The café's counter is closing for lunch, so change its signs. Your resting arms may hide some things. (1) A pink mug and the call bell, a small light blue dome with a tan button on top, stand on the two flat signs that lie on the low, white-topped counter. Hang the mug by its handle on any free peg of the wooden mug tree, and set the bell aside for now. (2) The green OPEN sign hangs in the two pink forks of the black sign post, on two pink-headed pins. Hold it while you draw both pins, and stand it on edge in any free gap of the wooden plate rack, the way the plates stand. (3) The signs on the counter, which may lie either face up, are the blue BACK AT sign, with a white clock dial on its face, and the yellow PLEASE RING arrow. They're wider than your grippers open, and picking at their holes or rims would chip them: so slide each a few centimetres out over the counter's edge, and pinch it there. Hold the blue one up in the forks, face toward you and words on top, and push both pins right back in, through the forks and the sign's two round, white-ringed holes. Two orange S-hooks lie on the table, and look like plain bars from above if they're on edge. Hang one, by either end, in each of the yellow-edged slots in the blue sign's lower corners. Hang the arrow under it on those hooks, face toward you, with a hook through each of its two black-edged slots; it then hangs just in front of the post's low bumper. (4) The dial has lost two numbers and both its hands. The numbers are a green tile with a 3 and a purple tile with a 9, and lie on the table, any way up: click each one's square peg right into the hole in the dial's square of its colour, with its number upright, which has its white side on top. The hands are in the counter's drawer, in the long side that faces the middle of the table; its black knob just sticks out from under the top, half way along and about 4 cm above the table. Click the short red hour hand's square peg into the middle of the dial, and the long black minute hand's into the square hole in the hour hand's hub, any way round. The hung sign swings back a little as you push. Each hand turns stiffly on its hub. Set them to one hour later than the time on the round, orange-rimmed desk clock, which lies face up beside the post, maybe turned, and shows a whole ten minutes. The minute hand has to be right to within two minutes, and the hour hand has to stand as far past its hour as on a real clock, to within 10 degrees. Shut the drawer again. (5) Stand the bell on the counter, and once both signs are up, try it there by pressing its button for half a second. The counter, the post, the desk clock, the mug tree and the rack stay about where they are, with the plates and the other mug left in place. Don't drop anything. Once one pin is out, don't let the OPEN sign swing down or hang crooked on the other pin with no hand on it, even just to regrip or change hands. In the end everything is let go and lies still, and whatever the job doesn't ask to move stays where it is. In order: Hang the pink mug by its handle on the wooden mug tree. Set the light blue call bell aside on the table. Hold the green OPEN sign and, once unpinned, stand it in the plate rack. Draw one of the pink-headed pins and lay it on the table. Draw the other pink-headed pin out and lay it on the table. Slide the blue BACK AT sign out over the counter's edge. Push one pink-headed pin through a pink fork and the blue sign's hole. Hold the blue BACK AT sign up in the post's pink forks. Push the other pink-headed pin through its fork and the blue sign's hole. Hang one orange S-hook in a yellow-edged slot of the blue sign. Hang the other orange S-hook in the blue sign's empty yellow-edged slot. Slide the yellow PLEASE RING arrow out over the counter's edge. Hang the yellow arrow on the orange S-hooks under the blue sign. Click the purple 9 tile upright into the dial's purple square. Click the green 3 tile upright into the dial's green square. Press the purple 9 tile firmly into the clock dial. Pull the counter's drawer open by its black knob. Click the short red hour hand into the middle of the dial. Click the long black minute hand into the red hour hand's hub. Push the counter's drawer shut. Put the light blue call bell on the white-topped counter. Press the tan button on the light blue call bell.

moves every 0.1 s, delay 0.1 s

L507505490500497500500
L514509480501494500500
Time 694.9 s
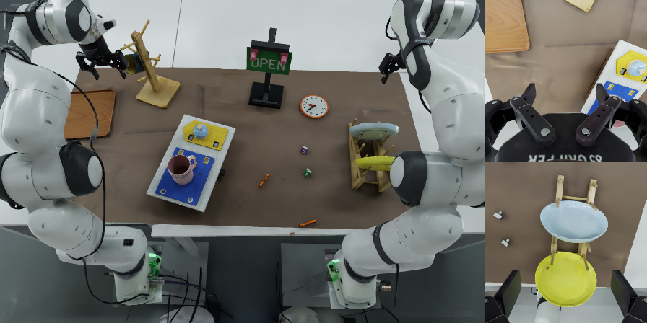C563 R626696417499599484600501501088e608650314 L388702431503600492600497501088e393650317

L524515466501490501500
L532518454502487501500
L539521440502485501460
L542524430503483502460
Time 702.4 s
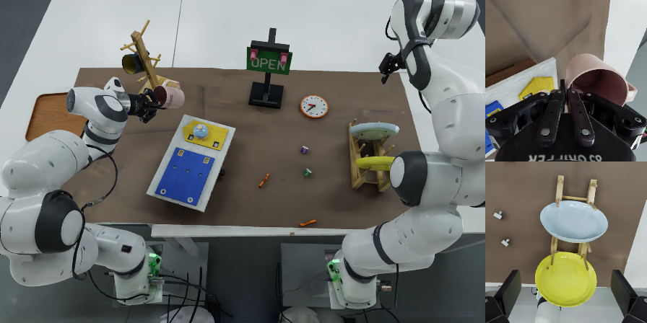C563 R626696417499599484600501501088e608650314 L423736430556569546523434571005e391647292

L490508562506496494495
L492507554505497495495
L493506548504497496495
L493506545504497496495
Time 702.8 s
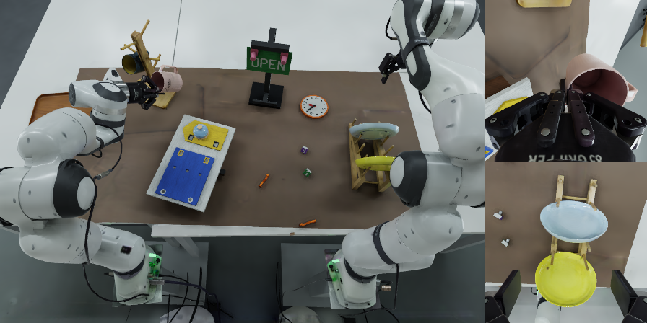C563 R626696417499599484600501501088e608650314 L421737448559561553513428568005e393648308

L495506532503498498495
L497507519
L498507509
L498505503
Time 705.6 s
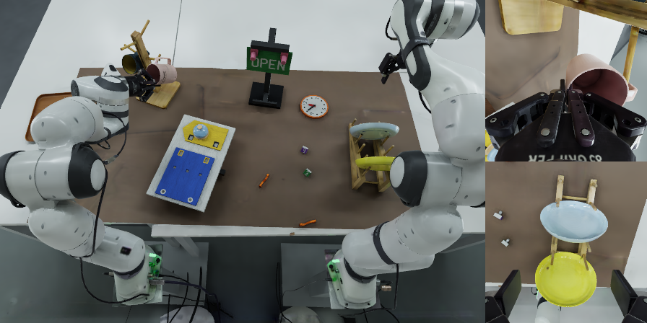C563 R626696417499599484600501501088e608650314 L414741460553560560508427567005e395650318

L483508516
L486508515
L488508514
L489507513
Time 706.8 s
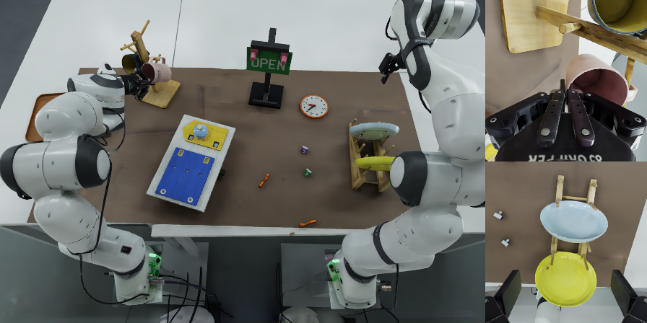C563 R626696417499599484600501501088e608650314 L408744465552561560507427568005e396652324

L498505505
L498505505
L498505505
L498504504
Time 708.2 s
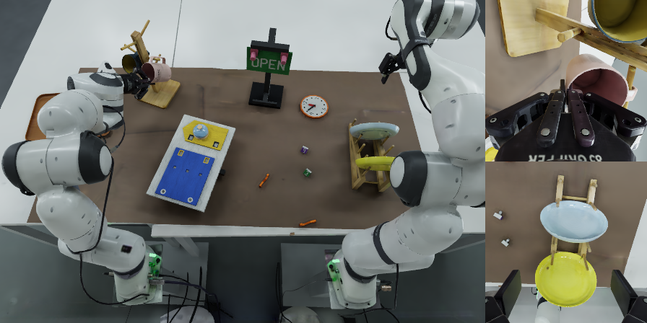C563 R626696417499599484600501501088e608650314 L407746467553562558508428569005e396653327

L501499498
L501499498
L501500498
L501500498
L501500498
L501500498
L500500498
L500500498
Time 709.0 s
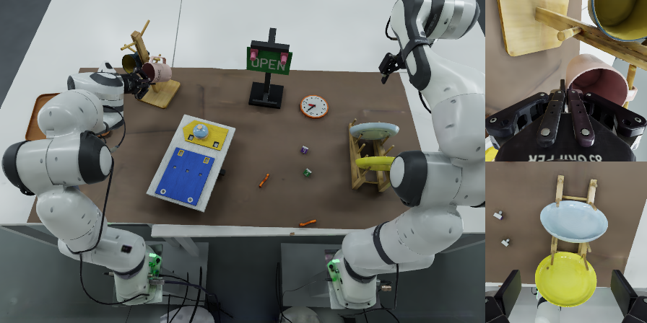C563 R626696417499599484600501501088e608650314 L407746466553562558509428569005e396653327

L499500498
L499500498500500500525
L499500498500500500525
L499500498500500500525
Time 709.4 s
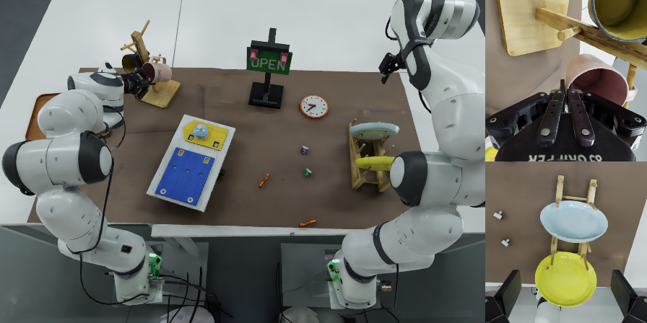C563 R626696417499599484600501501088e608650314 L407746466553562558509428569018e396653327

L499498499501499499512
L499497500
L499496501
L499497502
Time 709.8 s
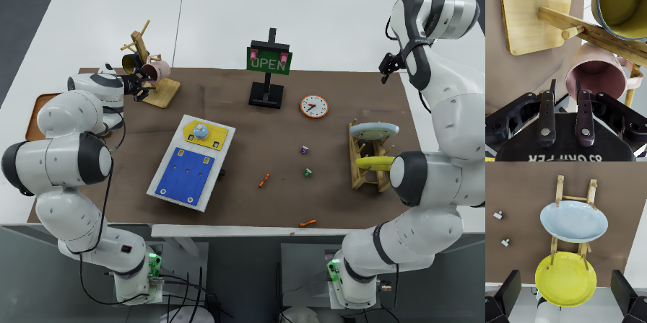C563 R626696417499599484600501501088e608650314 L407746465553562558509428569030e396653326

L499498502
L499500502
L500500502
L500500502
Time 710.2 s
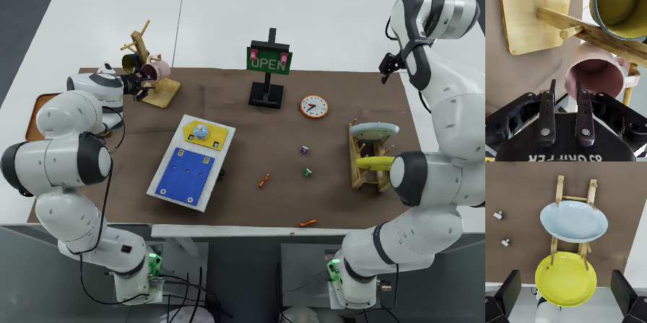C563 R626696417499599484600501501088e608650314 L407746465553562558508428569030e395653326

L495495496
L490489490
L487483482500501501500
L485479475
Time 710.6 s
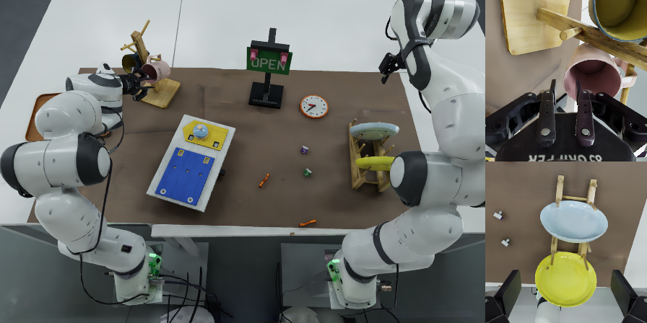C563 R626696417499599484600501501088e608650314 L405744465553561559506427568030e395652323

L492482466499505504500
L499485460497507505500
L514493452495511508500
L525499448494514511500
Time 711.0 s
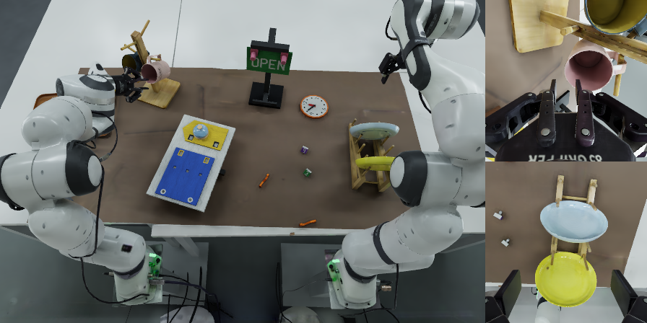C563 R626696417499599484600501501088e608650314 L403739456552563557513428568030e393649315

L538504443493519515540
L546506441493522518540
L552507443492525521540
L554508445492527524540
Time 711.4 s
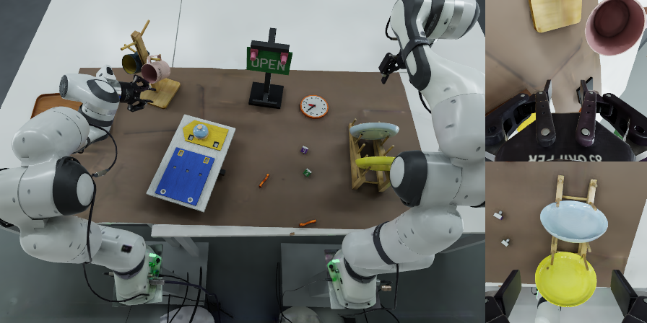C563 R626696417499599484600501501088e608650314 L415741441551575542539436566057e392647305

L556508452492530526531
L556509459491531528518
L555510468491531528506
L553510476491531529500
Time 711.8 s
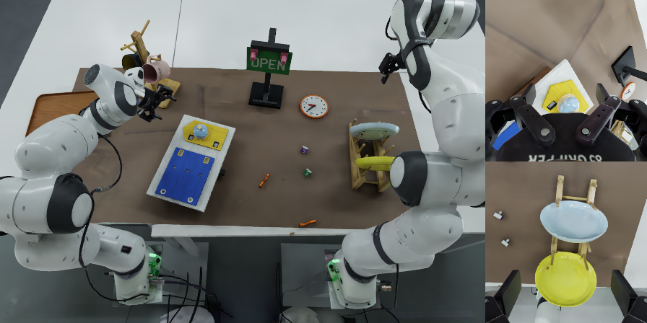C563 R626696417499599484600501501088e608650314 L433744425539590521574456551088e394647300

L550508484492530528500
L547508491492528527500
L540509496493524524500
L534510499493520521500
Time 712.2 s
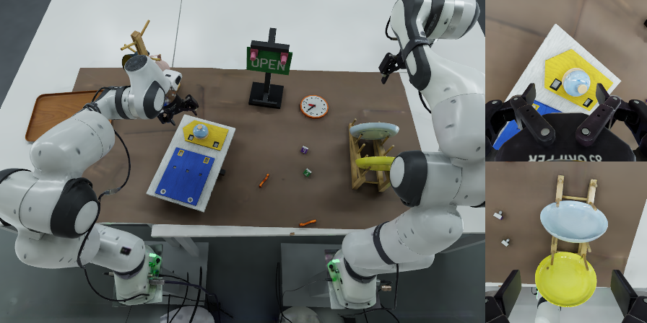C563 R626696417499599484600501501088e608650314 L449745416518598507595481526088e398647302

L527509500494516518500
L522507500495514516500
L513504503497508512500
L505502507498504509500
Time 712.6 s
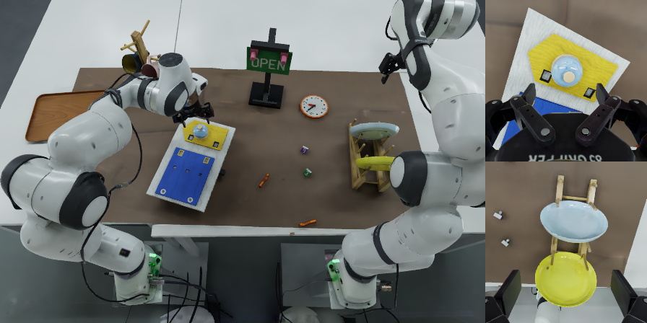C563 R626696417499599484600501501088e608650314 L457748412507600501599493512088e402648307

L499500510499501506500
L495500511500499505500
L495500511500499505500
L495500510500499505500
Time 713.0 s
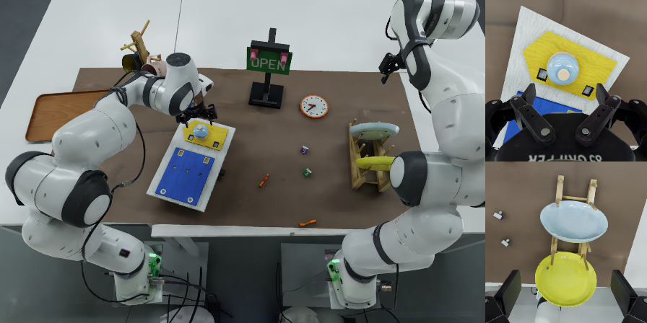C563 R626696417499599484600501501088e608650314 L458748412504600500600496509088e403648309

L497500509499499504500
L499501507
L501501505
L501501502
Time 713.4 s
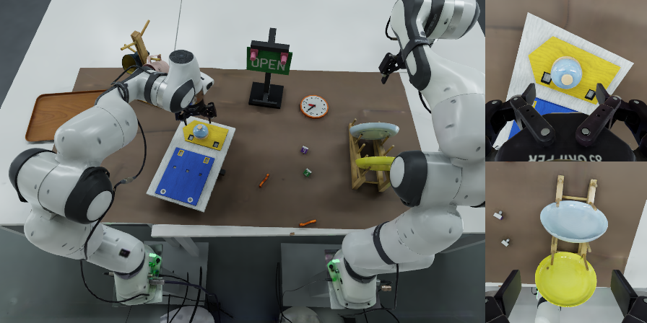C563 R626696417499599484600501501088e608650314 L457748415500600499600500510088e403649311

hold
L500499497
L499498497
L499498498
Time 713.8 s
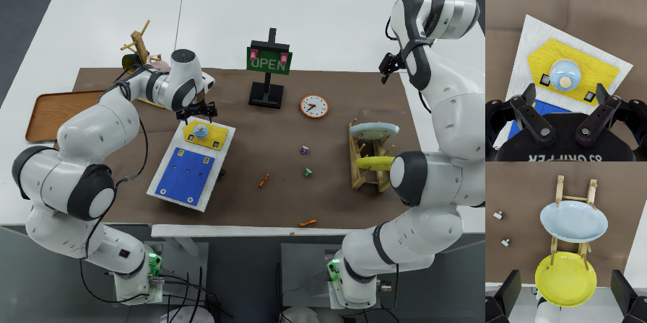C563 R626696417499599484600501501088e608650314 L458749415500600499600500510088e404649313

L499498498
L499498498
L499498498
L499498498
L499499498
L499499498
L499500498
L499501498
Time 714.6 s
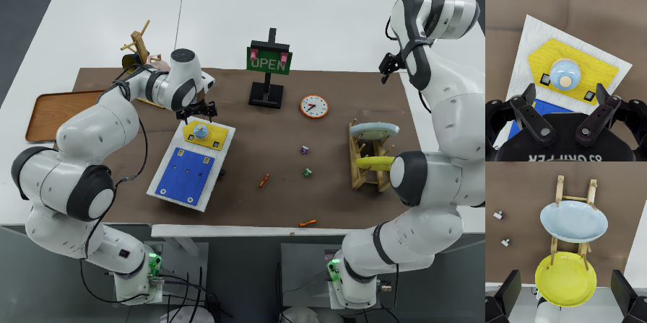C563 R626696417499599484600501501088e608650314 L458748415500600499600500510088e404649312

L499502498
L499502498
L499502498
L499501499
L500501499
hold
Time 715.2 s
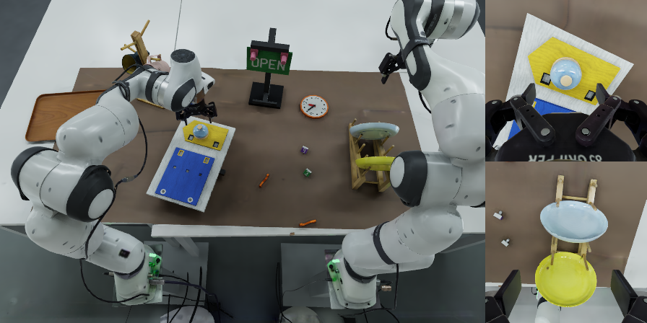C563 R626696417499599484600501501088e608650314 L458748414500600499600501510088e404649312

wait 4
L500511500
L499522500
L499528499
L499530500
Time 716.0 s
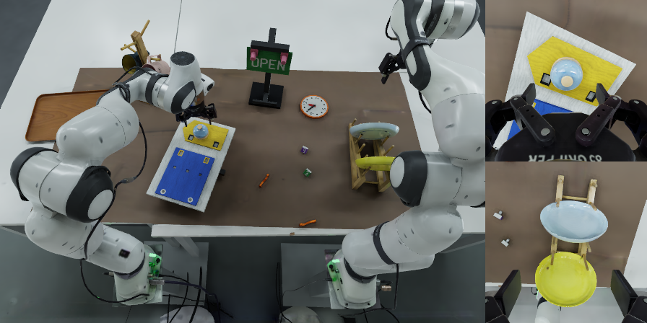C563 R626696417499599484600501501088e608650314 L457752413500600499600500510088e404649312

L501529502
L502528504
L502526505
L503523506
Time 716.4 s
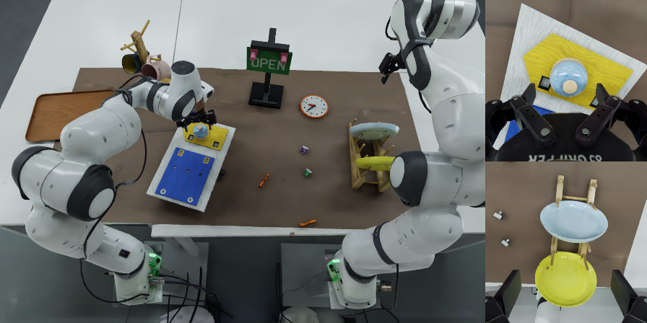C563 R626696417499599484600501501088e608650314 L456758412500600500600500510088e404649313

L503519506
L503516506
L502511506
L502508506
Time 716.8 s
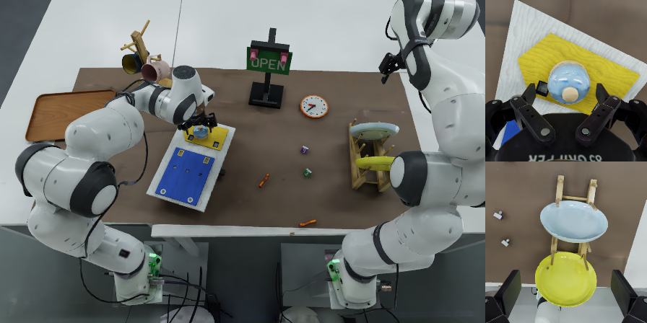C563 R626696417499599484600501501088e608650314 L457762412500600499600500510088e405650315

L502506506
L502505506
L502505506500500500460
L502505505500500500460
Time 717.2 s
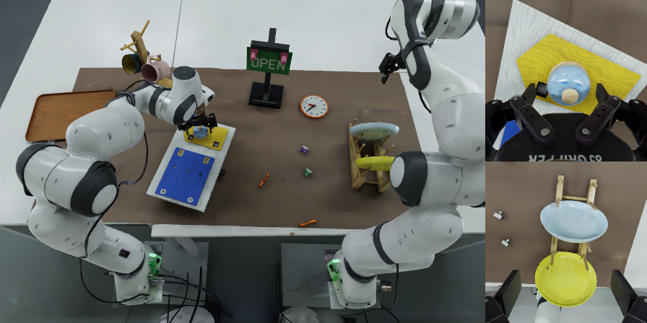C563 R626696417499599484600501501088e608650314 L457763413500600499600500510087e405650315

L502504505500500500460
L501502504500500500460
L501501503500500500460
L501501503500500500460
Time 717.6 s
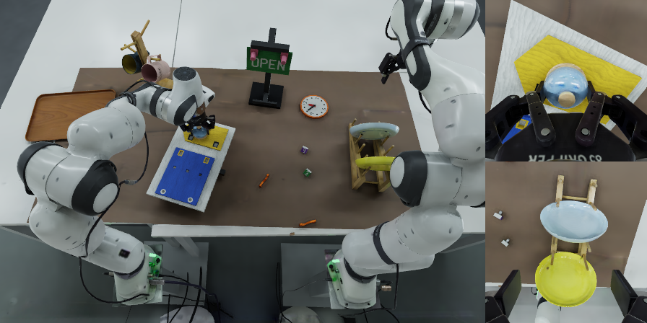C563 R626696417499599484600501501088e608650314 L457764413500600500600500510062e405650316

L501501503500500500460
L501501503
hold
hold
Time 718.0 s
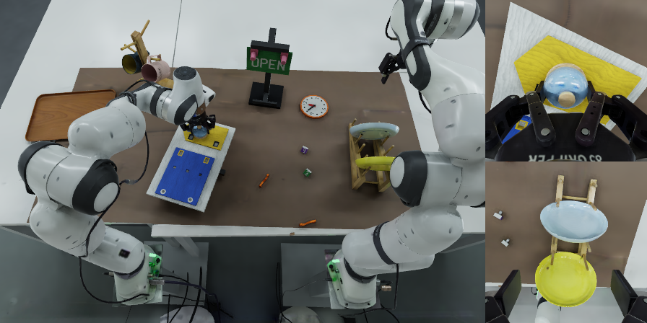C563 R626696417499599484600501501088e608650314 L457764414500600500600500509062e405650316

hold
L500487500
L499472500
L499464510
L498459518
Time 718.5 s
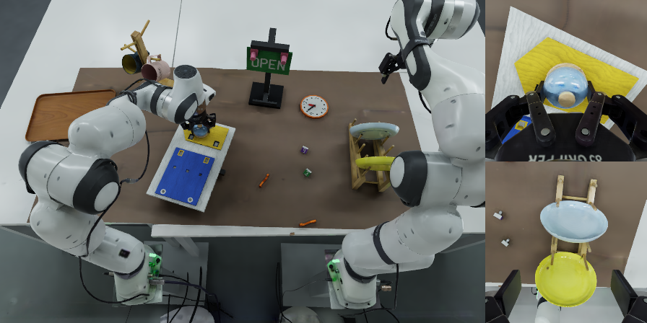C563 R626696417499599484600501501088e608650314 L458761415500600500600500510062e405651317

L496464529
L496472537
L496480542
L498494545
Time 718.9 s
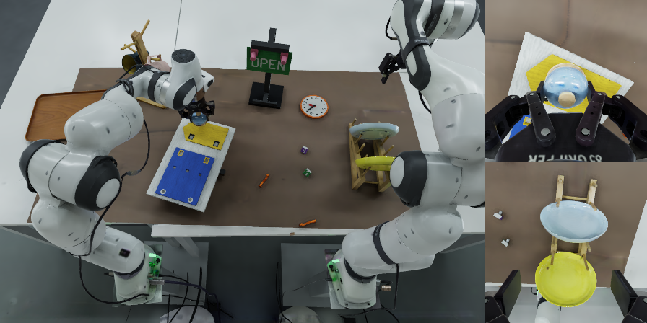C563 R626696417499599484600501501088e608650314 L457753424500600501599500512062e406651319

L499504546498503500490
L500511546498503500490
L500507532498503500490
L501511529498503500490
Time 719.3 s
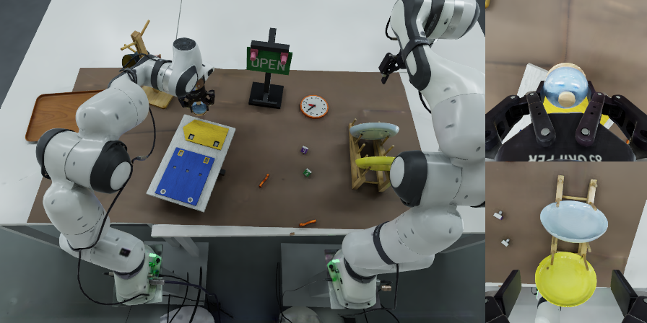C563 R626696417499599484600501501088e608650314 L456756437500600501599500512062e408656330

L500514528498503500490
L500517530499504500490
L499512523499504500490
L500516524500503499490
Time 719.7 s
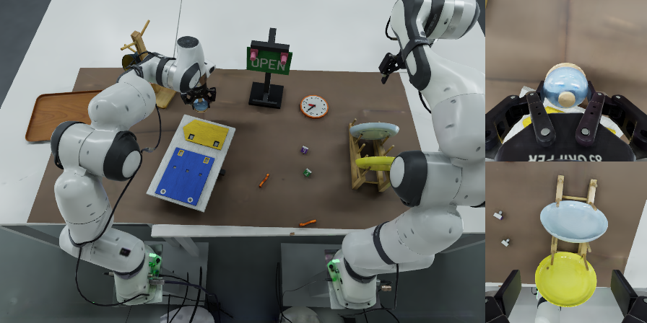C563 R626696417499599484600501501088e608650314 L456764447499600500599501512062e411663340

L500519525500503499490
L500523527500503499490
L500527528500503499490
L501527526501503499490
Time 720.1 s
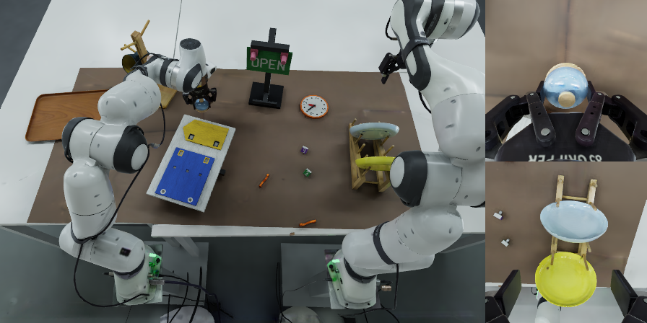C563 R626696417499599484600501501088e608650314 L456772452499600499599501512062e413668347

L502518521501503499490
L502513514501504499490
L502508508501504499490
L501505505501503499490
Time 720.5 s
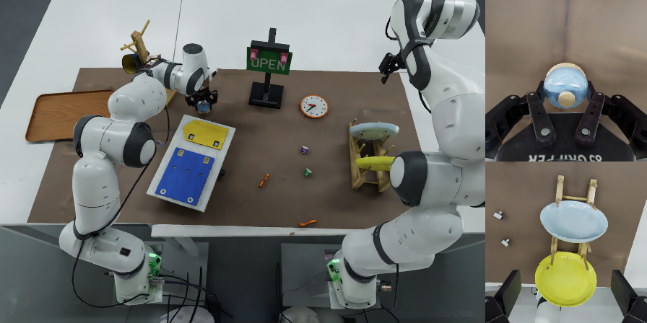C563 R626696417499599484600501501088e608650314 L456783458499600499599501512062e414675353

L501502503501503499490
L500500502501503499490
L500499502501503499490
L500499502501503499490
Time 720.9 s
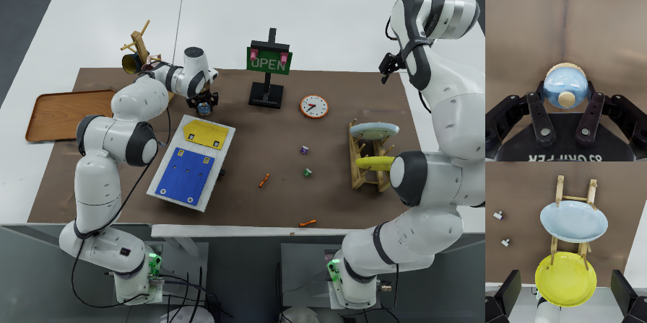C563 R626696417499599484600501501088e608650314 L457787458499600499599501512062e415677355

L500498501501503499490
L500500501501503499490
L500503501501503499490
L500503501501503499490
L500503501501503499490
L500503501501503499490
L500503501501503499490
L500503501501503499490
L500503501501503499490
L500503501501503499490
L500503501501503499490
L500503501501503499490
L500503501501503499527
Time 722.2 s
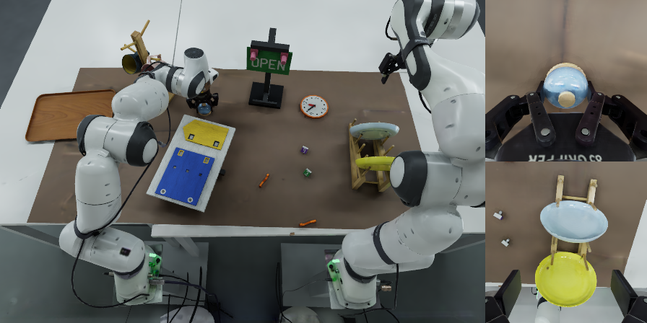C563 R626696417499599484600501501088e608650314 L457787458499600499599501512062e415677355

L500503501501503499527
L500503501501503499527
L500502501501503499519
L499497499500502499506
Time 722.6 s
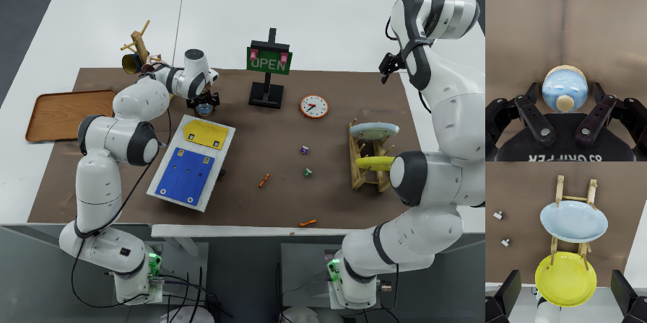C563 R626696417499599484600501501088e608650314 L457790459500600500599500511088e415678355

L499492498
L500491498
L500491497
L500493497
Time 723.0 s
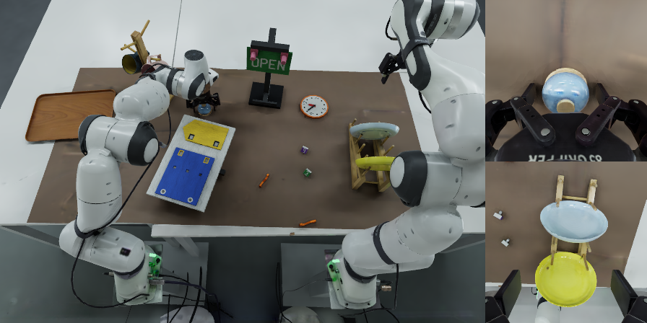C563 R626696417499599484600501501088e608650314 L457789459500600500600500509088e415678356

L500495496
L500498495
L500500495
R492501503497505503500 L500487495
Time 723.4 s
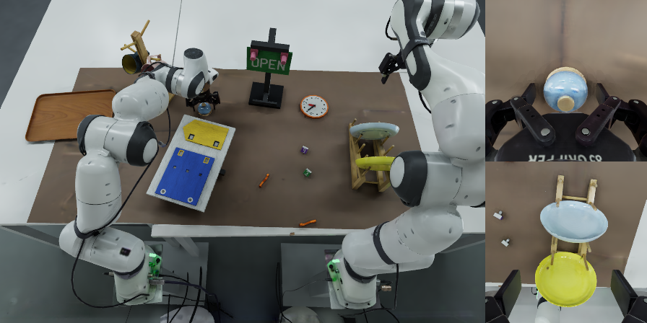C563 R626696417499599484600501501088e608650314 L456788459500600501600500509088e415677355

R484503507494510506500 L501472496
R476504511492515509500 L502456497
R473505516490518511500 L504446498
R466507521487523514500 L511446499502501498500
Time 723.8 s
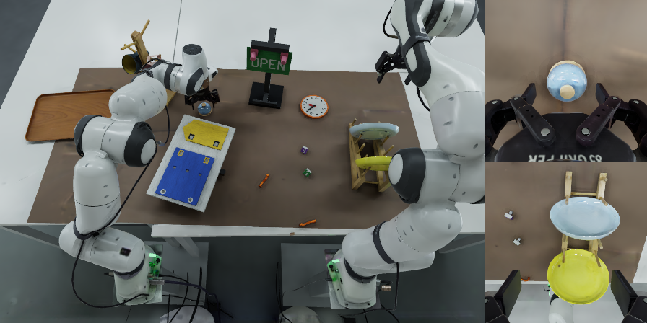C563 R621697417492598480599506492088e608651317 L456781458500600499600500510088e414674353

R460508525484527517500 L518450499503501497500
R454509529481531520460 L527451497504502496500
R451509532480534521460 L534451494504502496500
R450509533479535522460 L539446491504502496500
